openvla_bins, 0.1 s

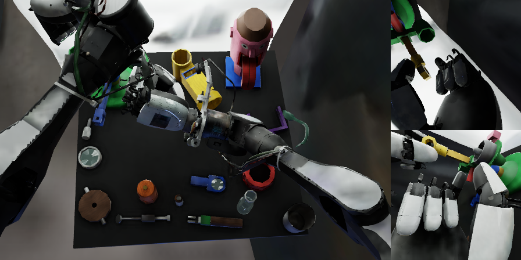R -101 -119 813, -52 -42 75, 84 -8 53, 20, tips 42 89 60, 44 44 65, 24 70 -1, 38 69 -17, 50 68 -32. L -203 -186 756, 15 5 99, -88 -45 16, 44, tips 22 -102 77, 21 -31 79, 20 -72 15, 37 -71 4, 53 -69 -8. Camera 854, 0 -37 -93

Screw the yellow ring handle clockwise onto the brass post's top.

128 128 128 128 128 128 69 128 128 128 128 128 128 128 128 128 128 128 128 128 128 128 128 128 130 126 123 117 112 128 128 128 128 128 128 128 128 128 128 128 128 128 128 128
